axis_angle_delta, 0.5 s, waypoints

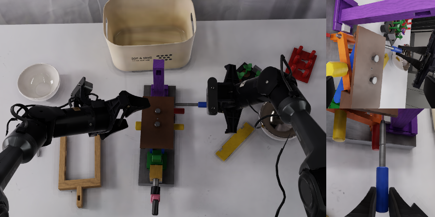R 442 -144 106, 26 46 -85, 96 -5 26, 13. L 395 54 161, 34 -78 -52, 7 -53 85, 99. Camera -3 -4 968, 45 -1 -89, -3 -100 0

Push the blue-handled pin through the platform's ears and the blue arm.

right position: 0.4 1.5 -0.1; rotation: 0.68 -0.09 -0.73 0.6; gripper: 0.0
left position: 0.0 0.0 0.0; gripper: 10.0
